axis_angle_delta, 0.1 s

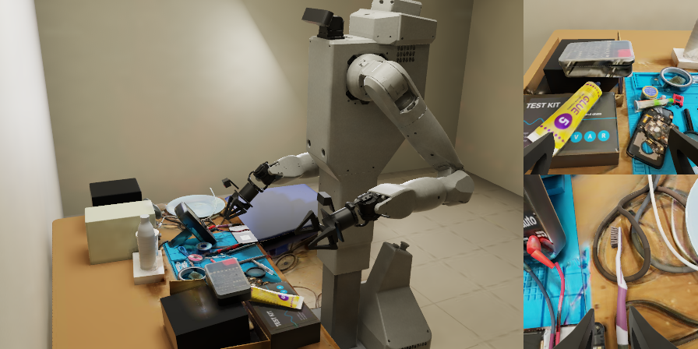R 455 -75 50, 73 3 -68, -10 -98 -15, 27. L 387 463 199, 95 -1 -33, -1 -100 1, 89. Camera 966 1697 884, -32 -88 -34, -94 34 0

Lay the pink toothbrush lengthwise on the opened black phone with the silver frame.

right position: 0.2 -0.2 -0.2; rotation: -0.95 -0.30 0.10 0.3; gripper: 2.6
left position: 0.0 0.0 0.0; rotation: -0.98 0.00 0.19 0.1
